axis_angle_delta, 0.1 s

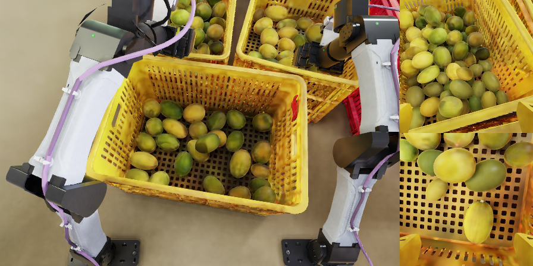R 534 -310 178, 37 3 -93, -20 -97 -11, 77. L 515 108 330, 74 -28 -61, -35 -94 0, 86. Camera 85 36 753, 36 -1 -93, 0 -100 0

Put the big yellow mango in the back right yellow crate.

right position: -0.4 0.4 8.2; rotation: -0.32 -0.94 0.13 12.6; gripper: 7.8
left position: 0.0 0.0 0.0; gripper: 8.7
